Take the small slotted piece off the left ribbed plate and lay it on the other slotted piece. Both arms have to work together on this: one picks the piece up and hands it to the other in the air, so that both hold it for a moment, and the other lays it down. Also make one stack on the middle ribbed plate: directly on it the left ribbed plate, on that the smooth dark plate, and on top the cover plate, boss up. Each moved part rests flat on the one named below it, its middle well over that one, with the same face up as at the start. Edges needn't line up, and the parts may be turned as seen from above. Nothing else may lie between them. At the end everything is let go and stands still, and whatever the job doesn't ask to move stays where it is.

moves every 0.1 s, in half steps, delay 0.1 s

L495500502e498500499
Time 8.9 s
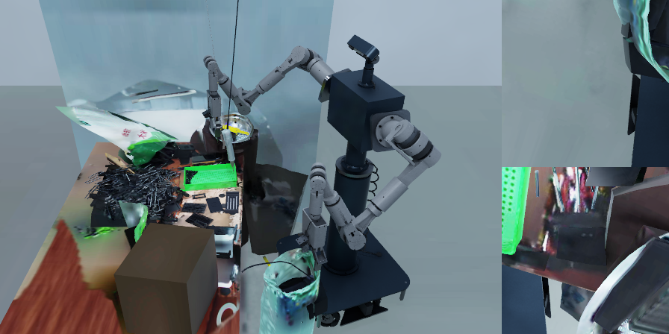C534 R458775724499600499467500594081e492751750 L551789533501600500465500594082e587768542

L476496506499504504500e492494499
L453494512498510510500e487492500
L430494521498514512500e483488500
L412494529497516514500e479484499
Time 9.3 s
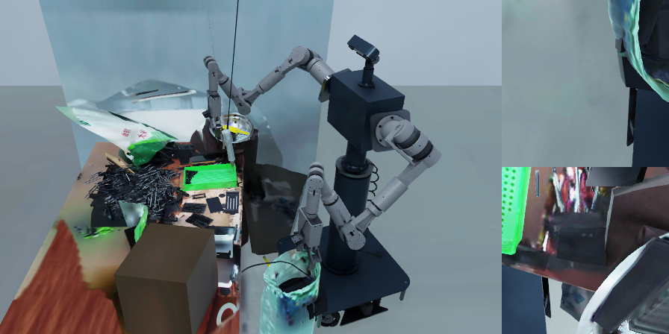C534 R458774724499600499467500594081e492751750 L544789535496600500469499595082e586767542

L400492540498520518500e477482500
L389492553497522520500e474480501
L381490563497524520500e470478502
L377490574498524523500e468476501
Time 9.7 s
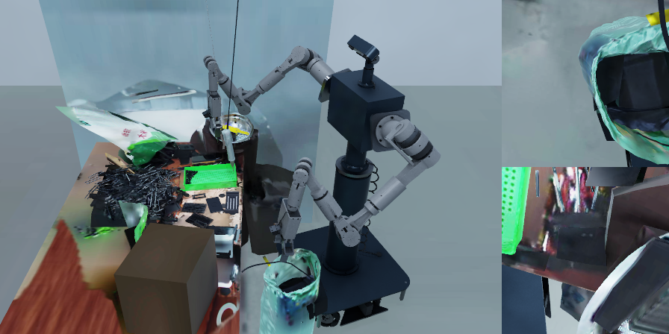C534 R458774724499600499467500594081e492751750 L522789545481598500483497599082e582764542

L375490584499526525500e470474502
L379490590500526523500e467472503
L384490596500526523500e464470504
L389492600500526523500e466470505
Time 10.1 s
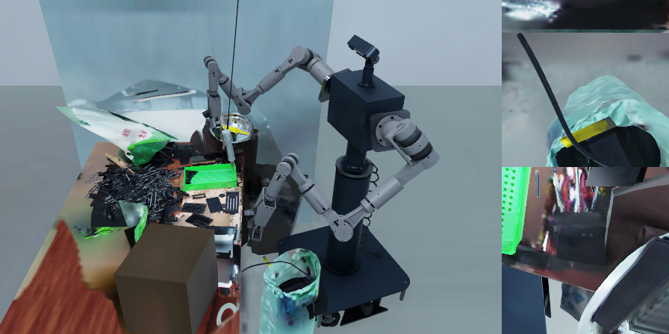C534 R458774724499600499467500594081e492751750 L495787564464593506503495600082e576759542

L397494600501524522500e466468505
L405494597501522522500e468468505
L414494594501522522500e470470506
L423496587501520520500e472472507
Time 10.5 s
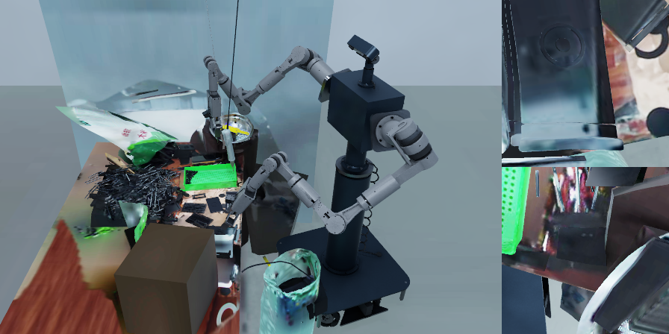C534 R458774724499600499467500594081e492751750 L473787587450585515521495598082e570754544

L430496579501518520500e475472506
L440496570500516517500e477474504
L449496558501514515500e478474507
L454494549501514515500e482478504
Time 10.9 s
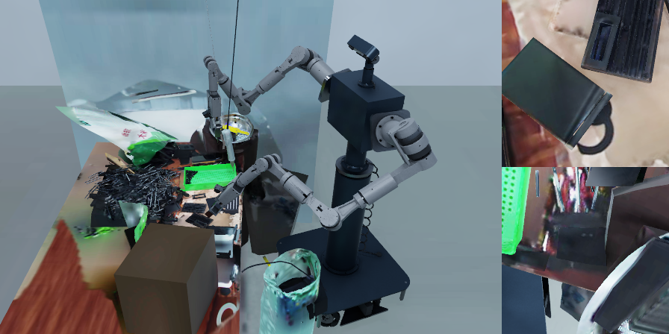C534 R458774724499600499467500594081e492751750 L459787604441577524534497594082e565749545

L462496539500510513500e483480505
L471494528499508508500e485482505
L478494520500506506500e488486504
L484494509e493490502
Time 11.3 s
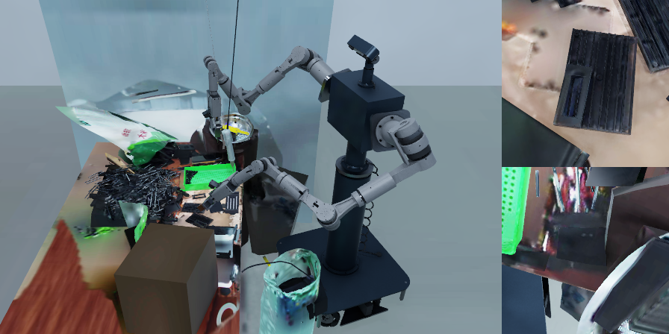C534 R458774724499600499467500594081e492751750 L452787613437571530542499591082e562746546

L494496500e496494500
L497494497
L497494497
L497494497
L496494499
L498496499
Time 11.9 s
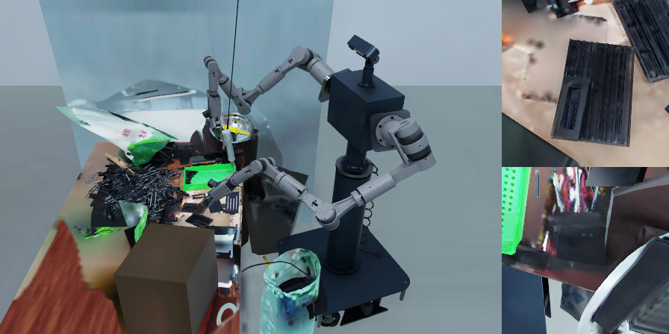C534 R458774724499600499467500594081e492751750 L451787613436571530542499591082e562745546

hold
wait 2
L500510500499502497500e497498503
L499536502495506492500e490492511
L499564502490512486500e482482521
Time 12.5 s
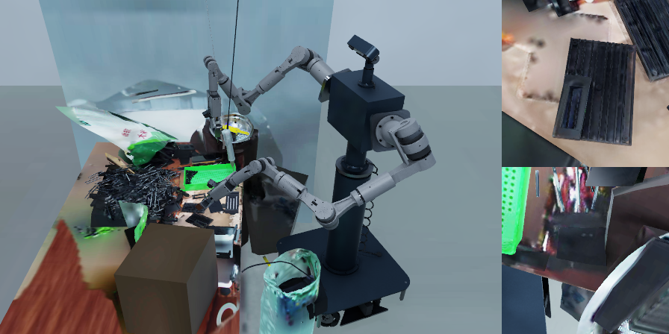C534 R458774724499600499467500594081e492751750 L451789613438572530543500590082e561744547

L500578500488516481500e474476529
L500578494488514481500e472472535
L497566490491512484500e474472535
L495550485492510486500e477472534
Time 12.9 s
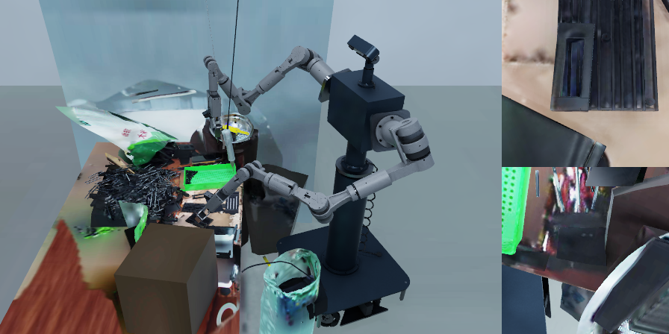C534 R458774724499600499467500594081e492751750 L451805612451582530553501585082e556739552

L492532486495506490500e481476529
L493518491498504495500e489486517
L497506497e496496505
hold
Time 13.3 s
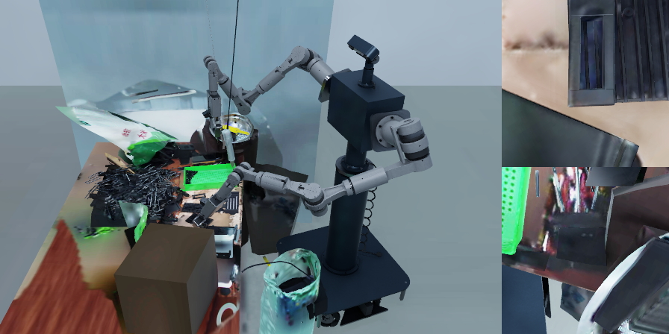C534 R458774724499600499467500594081e492751750 L450810610457586529557500582082e552735557

hold
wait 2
L500502500500500500460
L502504501500500500460
L503504503500500500468
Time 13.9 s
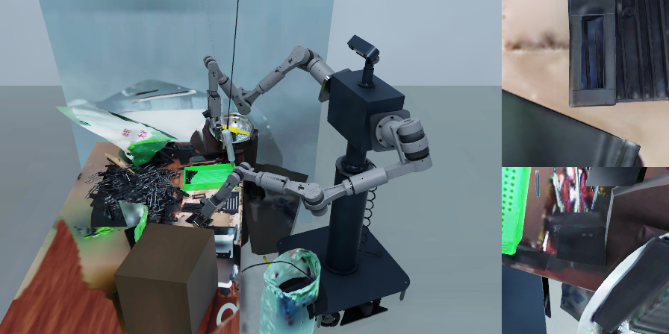C534 R458774724499600499467500594081e492751750 L450810610457586529557500582063e552735557

L502504501500500500488
L502504501500500500506
L502504501500500500505
L504506501
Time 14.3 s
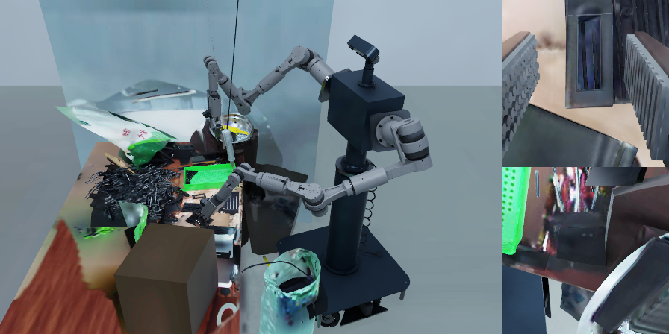C534 R458774724499600499467500594081e492751750 L450810610457585530557500582039e553735557

L504506501
L500500500
L500500500
hold
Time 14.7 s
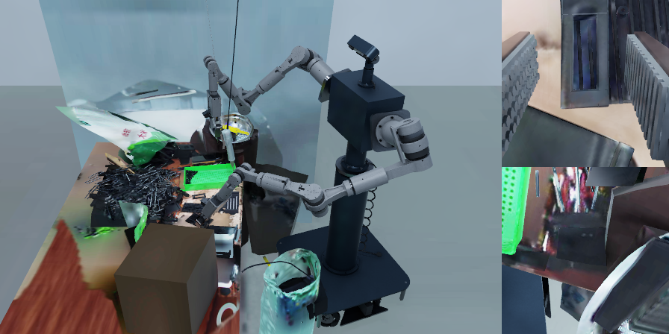C534 R458774724499600499467500594081e492751750 L450811610457585530557501582039e553736557

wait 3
L500502500
L502504501
L503506499
L503506499
L503506499
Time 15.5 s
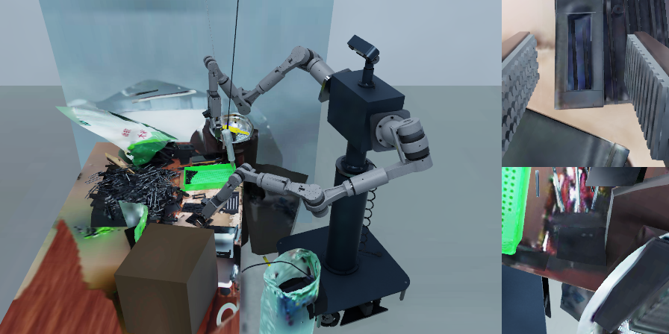C534 R458774724499600499467500594081e492751750 L450811611457585530557500582039e553736557

L502504501
L503504499
L501504498
L500504500
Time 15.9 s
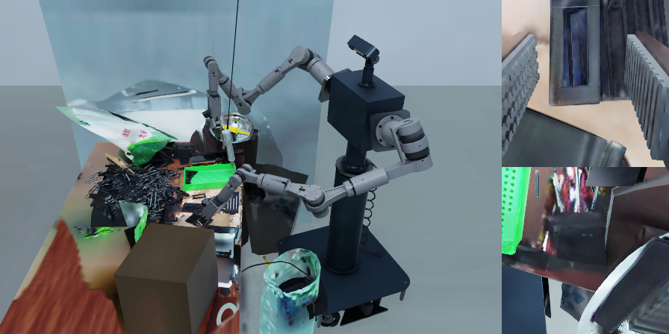C534 R458774724499600499467500594081e492751750 L451812611457585530557500582039e553737557

L500504500
L500506500
L501506498
L501506498
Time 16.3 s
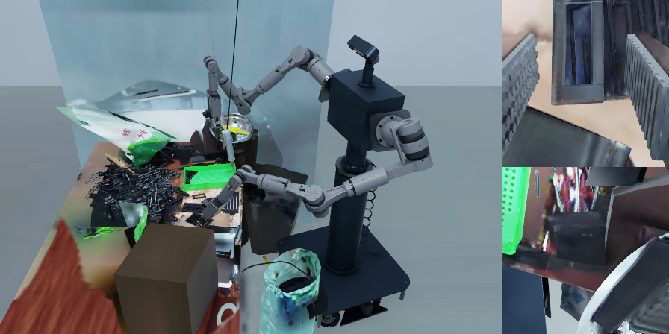C534 R458774724499600499467500594081e492751750 L451813611457585530557500582039e553737557

L500506500
L500504500e498492495
L500500500
L500500500
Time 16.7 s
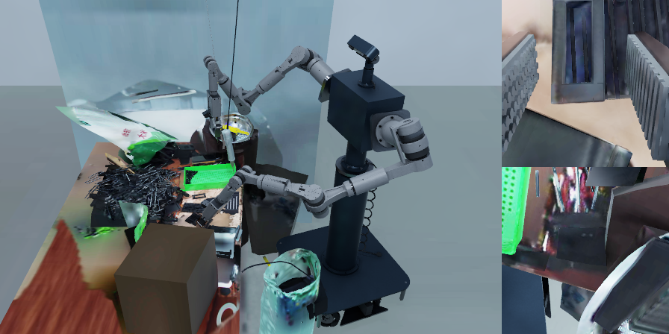C534 R458774724499600499467500594081e492751750 L450814611457585530557500582039e553736557

L499500502
L500498500
L500496500
hold
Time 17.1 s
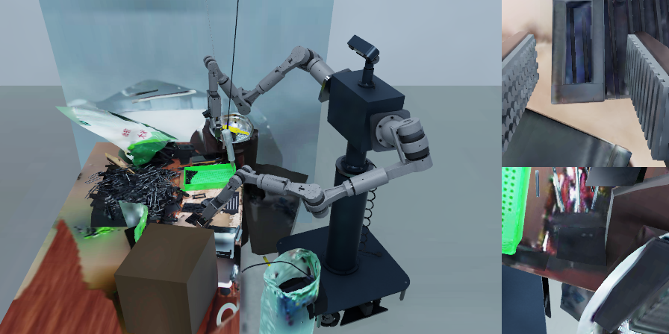C534 R458774724499600499467500594081e492751750 L450813611457585530557500582039e553736557

L500494500
L500490500
L500492500502500501495
L500498500502500501495
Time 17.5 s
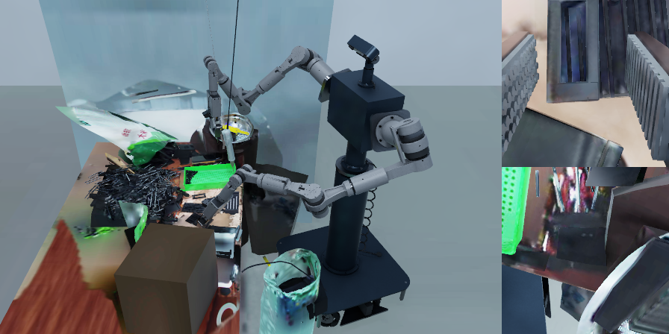C534 R458774724499600499467500594081e492751750 L451813611457586530557500582039e553736557

L500498500500500500495
L500500500500500500490
L498500499500500500495
L498498499500500500490
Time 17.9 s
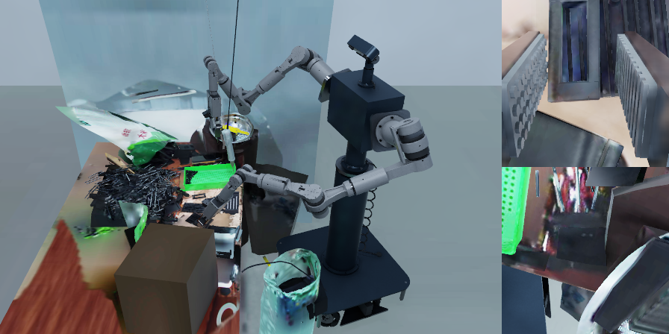C534 R458774724499600499467500594081e492751750 L451813611457585530557500582027e553736557

L500498500500500500490
L500500500500500500495
L500500500500500500490
L500500500500500500495
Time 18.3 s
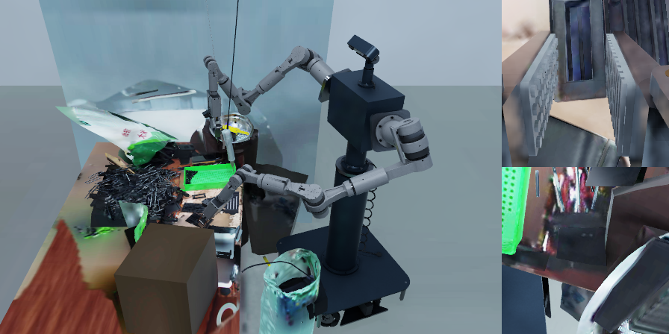C534 R458774724499600499467500594081e492751750 L451813611457585530557500582021e553736557

L500500500500500500495
L500492500500500500495
L500484500500500500505
L500448500
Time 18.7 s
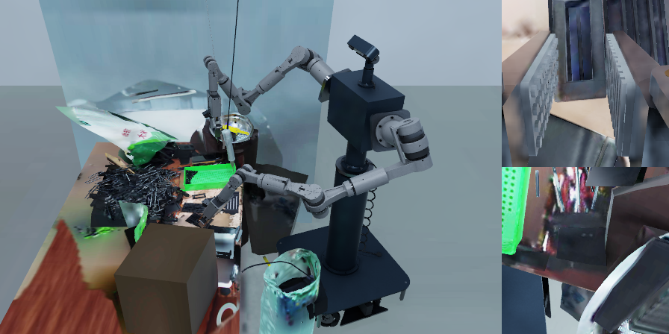C534 R458774724499600499467500594081e492751750 L452813611458586530557499582021e553735556

L501418498
L494442498
L496482499
hold
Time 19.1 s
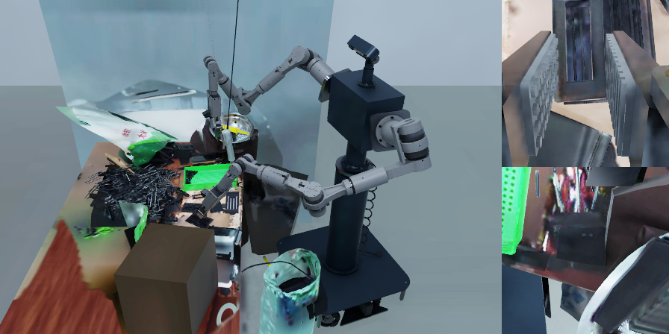C534 R458774724499600499467500594081e492751750 L451800611457585530557499582021e551729553

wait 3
L498474552497508503500e484478526
L502418661485522512500e457426582
L516384728476534519500e447386627
L523406681476530519500e466402609
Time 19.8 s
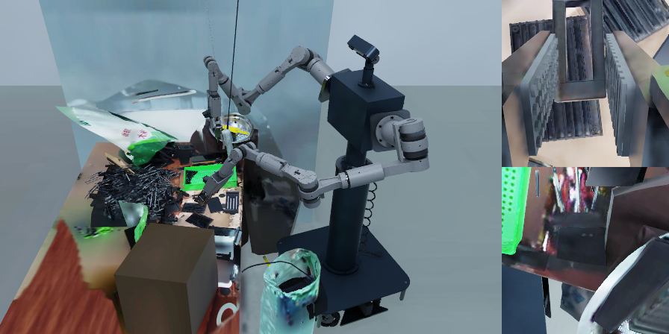C534 R458774724499600499467500594081e492751750 L451795624457586528561504579021e547724560

L510458572488512510500e488454551
L500492513
hold
hold
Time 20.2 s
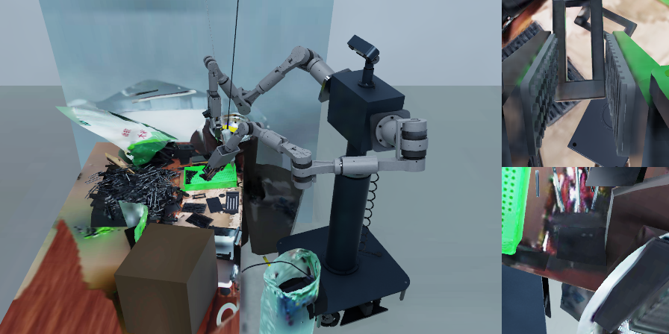C534 R458774724499600499467500594081e492751750 L454782649454585527570517569021e543711573

hold
R499500497e498498499
R493498489499502502500e497496497
R487498476497504501500e494492493
R483498464497506501500e490486492
R479496454495508502500e488482491
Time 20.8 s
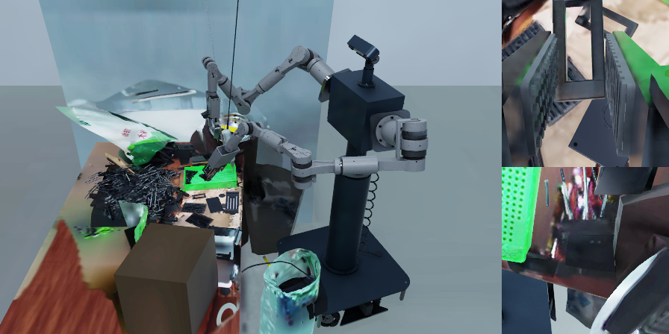C534 R456775721498600498469501595081e491750749 L454782648454585526570517569021e543711573

R478494443495508502500e487478489
R477494434494512500500e483474487
R480496427492514499500e483472487
R482496421492516499500e483470487
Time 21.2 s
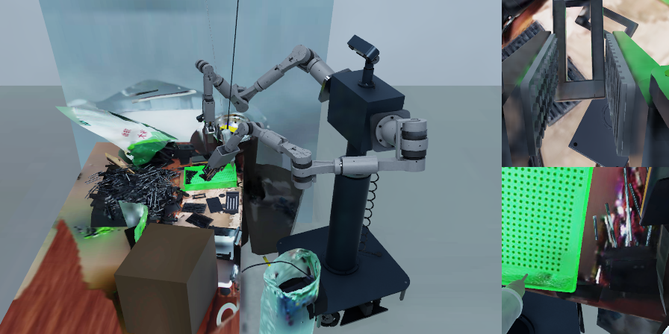C534 R452774710497600494476505597081e488746747 L454782648454585526570517569021e543711573

R486496418491520497500e482466485
R491496416491524495500e482464485
R495496415490526492500e482462485
R498496418490528492500e484462486
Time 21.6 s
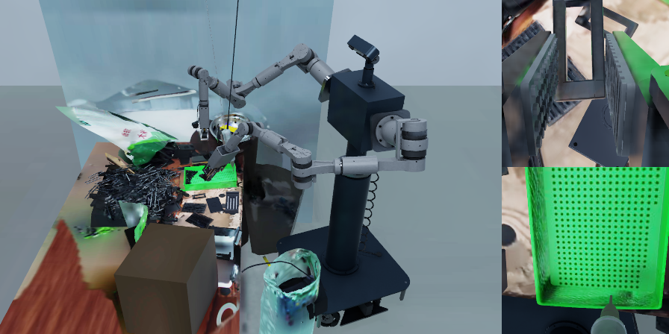C534 R449773689499599486495513599081e484738744 L454782648454585526570517569021e543711573

R501500423491530490500e483462487
R504500427492532486500e485460488
R503500433494536487500e486458486
R501500439494536487500e487462489
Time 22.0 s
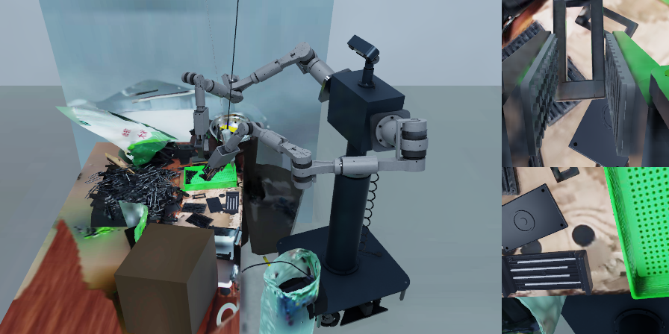C534 R449773673503598479521520596081e481730741 L454782648454585526570517569021e543711573

R500500447495536485500e489464490
R498500452495536485500e490464492
R496500458496534488500e491468495
R493500467497530490500e493472495
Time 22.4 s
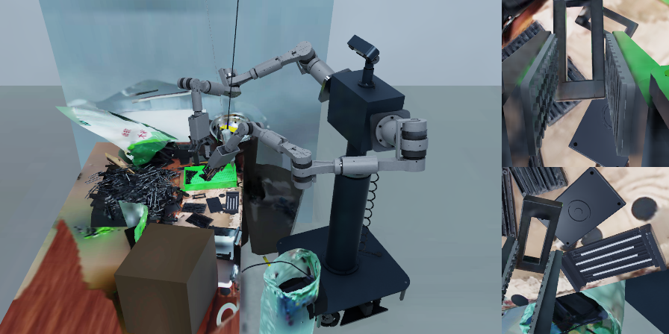C534 R449773661507596474548520585081e479723739 L454782648454585526570517569021e543711573

R493498474497526490500e493476495
R492500482498522493500e495480496
R494498487500516496500e497486497
R498498493500510496500e499492497
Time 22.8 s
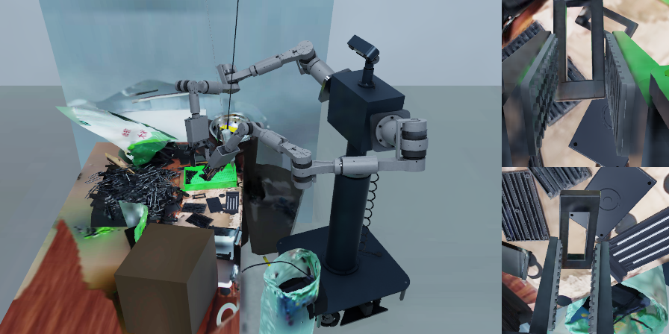C534 R448773656508595471564518575081e478718738 L454782648454585526570517569021e543711573

Re498496499
hold
hold
hold
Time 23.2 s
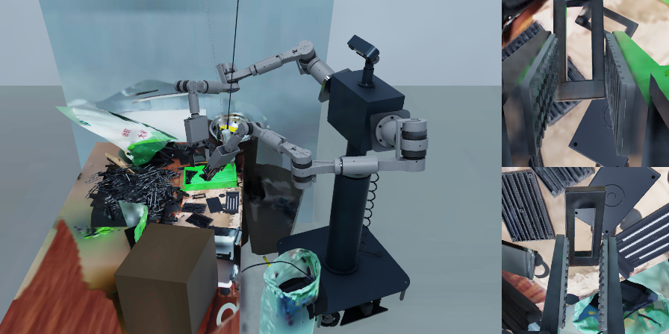C534 R448773655508595470566517573081e478718738 L454782648454585526570517569021e543711573

hold
R500522494e501500503
R500564487499498502500e499502508
R503572492e500502511
R503538503e500500504
R499508502
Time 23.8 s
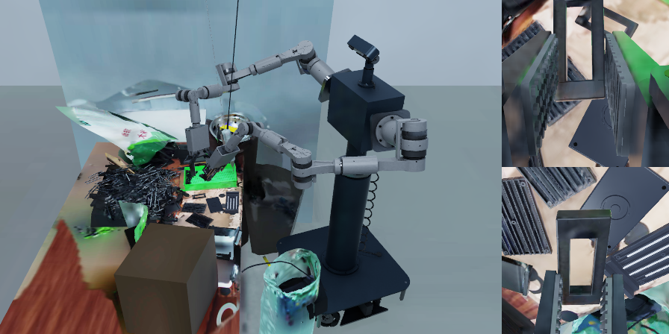C534 R448783654508595470566518573081e478718740 L454782648454585526570517569021e543711573

hold
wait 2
R500500500503500499495
R500500500503500499495
R501500498500500500495
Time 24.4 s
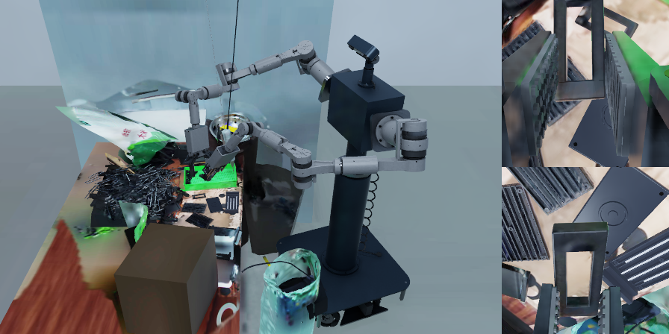C534 R447784654508595471566517573079e478717740 L454782648454585526570517569021e543711573

R500500500500500500490
R499500502500500500490
R500500500500500500490
R501500498500500500490
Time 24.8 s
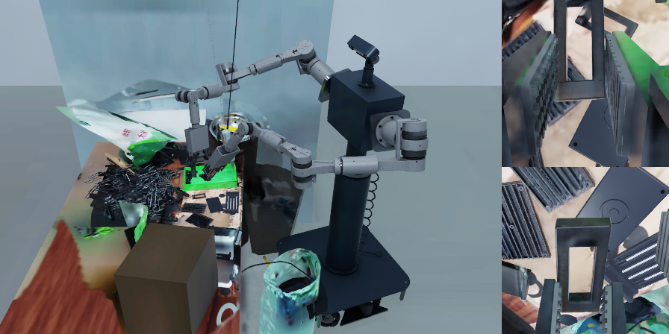C534 R447783653508595471566517573065e478717739 L454782648454585526570517569021e543711573

R500500500500500500490
R500500500500500500490
R500500500500500500490
R500500500500500500490
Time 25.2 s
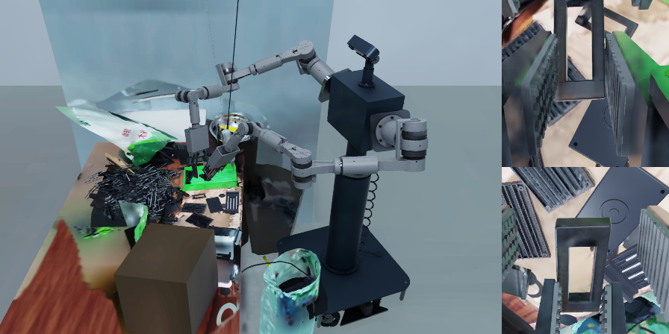C534 R447783653508595471566517573051e478717739 L454782648454585526570517569021e543711573

R500500500500500500490
R500500500500500500490
R500500500500500500490
R500500500500500500490
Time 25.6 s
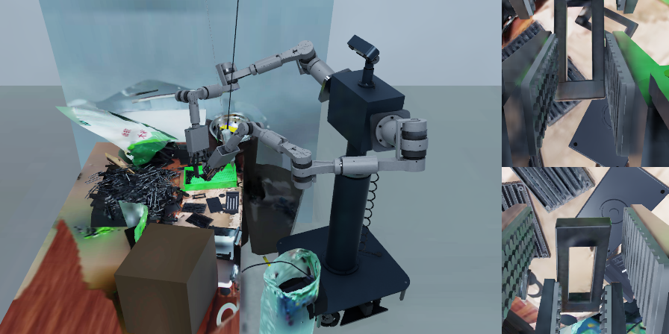C534 R447783653508595471566517573034e478717739 L454782648454585526570517569020e543711573

R500500500500500500490
R500500500500500500490
R500500500500500500490
R500500500500500500490
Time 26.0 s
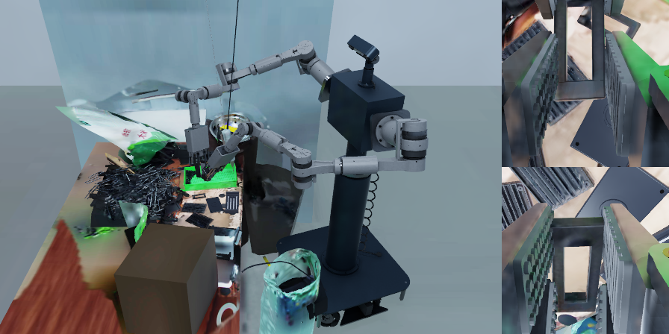C534 R448783653508595471566517573021e478717739 L454782648453584526570517569020e543711573

R500500500500500500495
R500500500500500500495 L500500500500500500523
R500500500500498500495 L500500500500500500523
R500500500500500500505 L500500500500500500518
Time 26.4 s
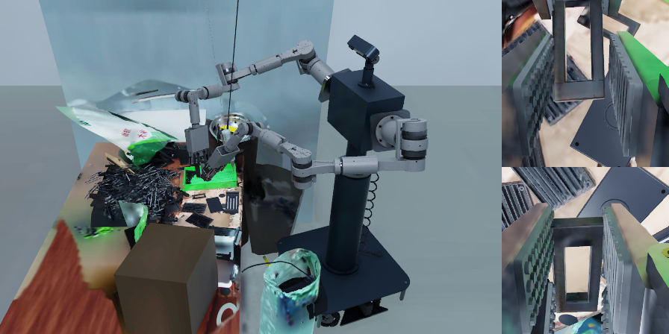C534 R447783653508595471566517573021e478717739 L454782648453584526570517569031e543711573

hold
hold
hold
hold
L511472493500500500520
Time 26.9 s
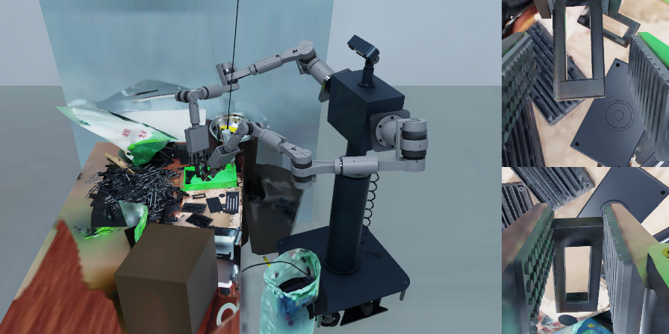C534 R447784653508595471566517573021e478717739 L454782648453584526570517569041e543711573

L521442489500500500520
L523430485500500500535
L522428487500500500524
L510456491500500500516
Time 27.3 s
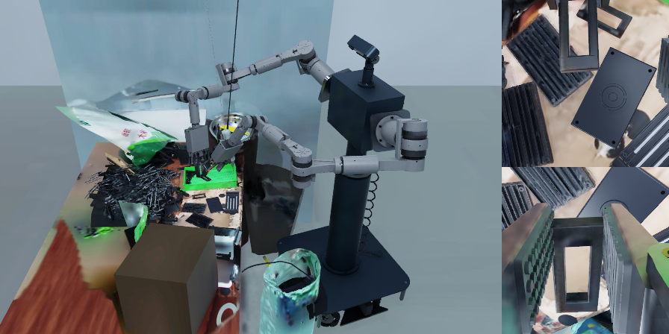C534 R447784653508595471566517573021e478717739 L459772646454585526570517569070e542706568

L501486498499500502505
hold
hold
hold
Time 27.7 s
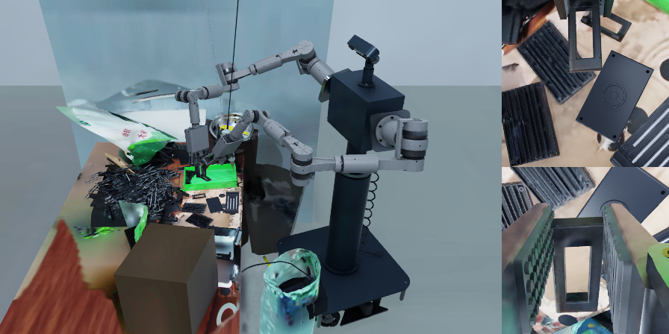C534 R447784653508595471566517573021e478717739 L459767646453585526570517569079e542703566

hold
R497506501501504498500e501502498
R492520504501518496500e503508499
R487538506505534493500e504516500
R483554511506544489500e507524498
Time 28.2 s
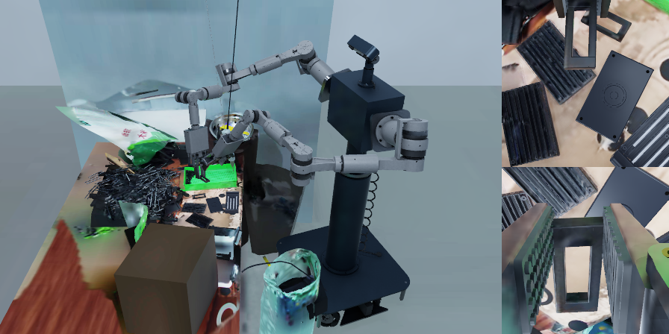C534 R446786654507595471573515566021e478719739 L459767646453585526570517569079e542703566

R481564512505552487500e509528499
R482570515505556487500e510530502
R485568518507554488500e510530502
R489562519506548489500e510526502
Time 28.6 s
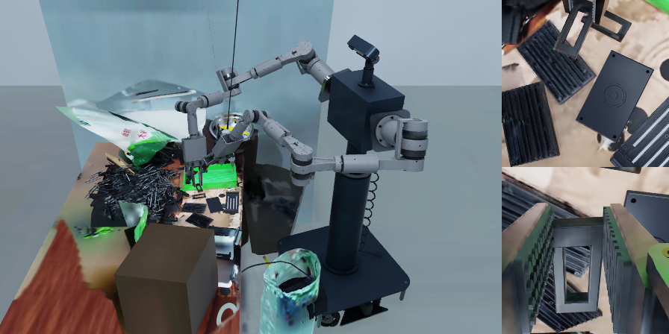C534 R442799656504596473594505533021e480724739 L459767646453585526570517569079e542703566

R491548514503538492500e508522503
R495530509501522496500e506514502
R500512504501506498500e503506499
hold
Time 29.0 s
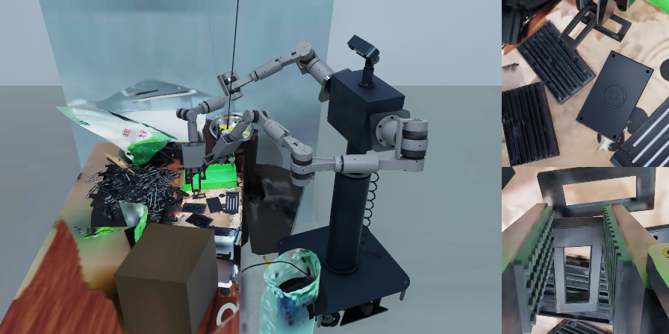C534 R440808659502597474600500510021e481728740 L459767646453585526570517569079e542703566

hold
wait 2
R501508513e499502515
R508522535e495506543
R512526543e497508550
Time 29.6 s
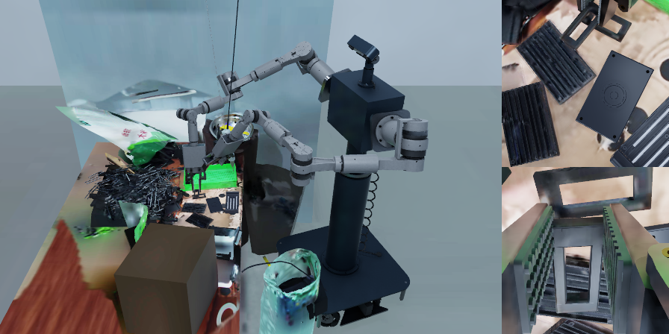C534 R441809660503596473599500510021e481728741 L459767646453585526570517569079e542703566

R505516527e498504527
R502504507
R500500500
hold
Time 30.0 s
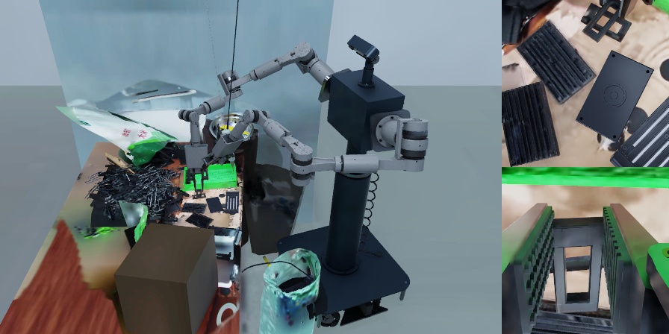C534 R442813665503597474600500510021e481730747 L459767646453585526570517569079e542703566

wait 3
R500502500
R500504500
R500504500
R500504500
R499506502
R499506502502502501500
R500504500
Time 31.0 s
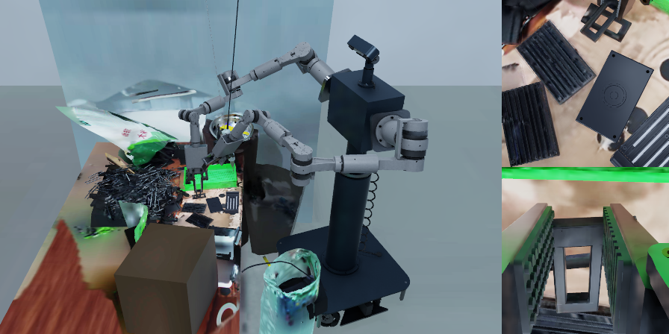C534 R442813665502597474600500510021e481730747 L459767646453585526570517569080e542703566

R501504498
R500506500
R500506500
R500504500
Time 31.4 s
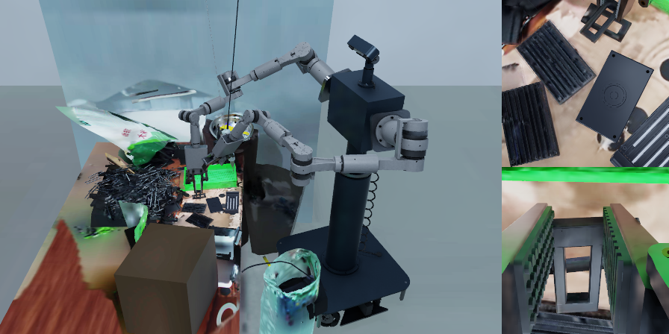C534 R441813665502597474600500509021e481730746 L459767646453585526570517569080e542703566

R502506501
R502504501
R500504500
R500504500
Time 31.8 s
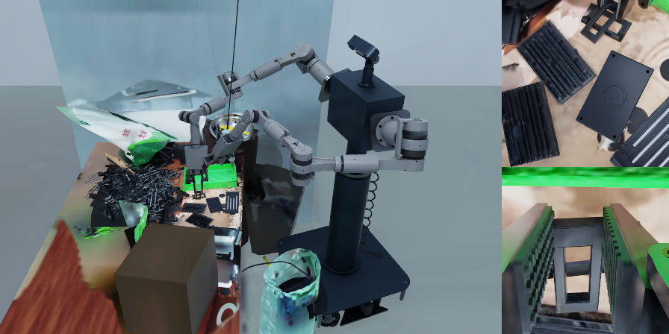C534 R442814665502597474600500509021e481730746 L459767646453585526570517569080e542703566

R500506500
R500506500
R500500500
R500500500
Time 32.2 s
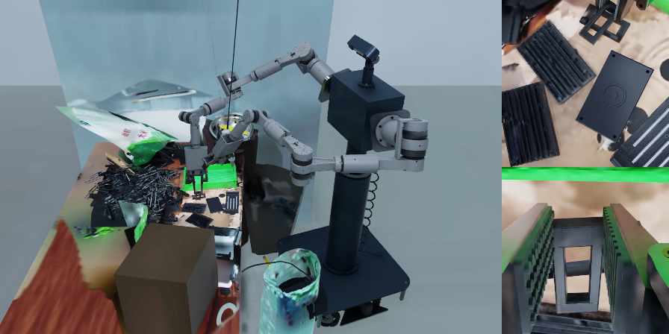C534 R441814664502596474600501509021e481730746 L459767646453585526570517569080e542703566

hold
R500500500
R501498503
hold
R500496500
R500494500
R500496500500500500516
R498498499500500500516
